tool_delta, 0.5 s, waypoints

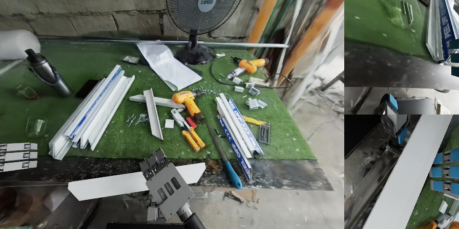R -73 574 88, -4 98 19, 5 20 -98, 74, tips -101 -54 143, -123 -146 145, -93 -158 142, -68 -178 139. L -672 541 116, 1 95 30, 74 -21 64, 145, tips -104 35 147, -157 205 127, -127 221 126, -95 235 127. Camera 582, -2 81 59, 100 2 0

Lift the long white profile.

R500500500500500500461t499499500i505508499m511518496r524540486 Lm500500500
